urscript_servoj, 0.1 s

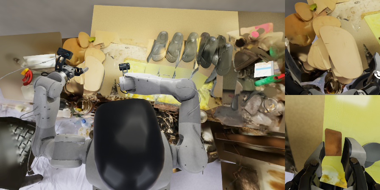R joints -2 -87 -26 -81 45 57 19, 462 68 22, 41 9 -91, 22 -98 0, 30. L joints 91 -50 -109 -126 36 -4 -74, 455 337 259, 79 -22 -57, -29 -96 -4, 126. Camera 20 -45 1132, 30 1 -95, 5 -100 0
servoj([-0.0351, -1.5217, -0.4559, -1.4086, 0.7860, 0.9992, 0.3295]) # right
rq_move(195) # right
servoj([1.5835, -0.8759, -1.9100, -2.2049, 0.6201, -0.0781, -1.2874]) # left
rq_move(0) # left

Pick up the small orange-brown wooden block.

servoj([-0.0380, -1.5212, -0.4631, -1.4039, 0.7959, 0.9968, 0.3166]) # right
rq_move(134) # right
